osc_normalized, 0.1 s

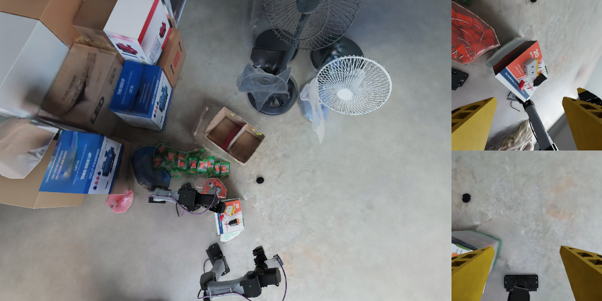R 275 -271 308, 48 0 -88, -1 -100 0, 93. L 158 95 318, 35 -43 -83, 59 -59 55, 92. Camera 224 114 1452, 11 21 -97, 89 -45 0

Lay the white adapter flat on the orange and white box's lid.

done
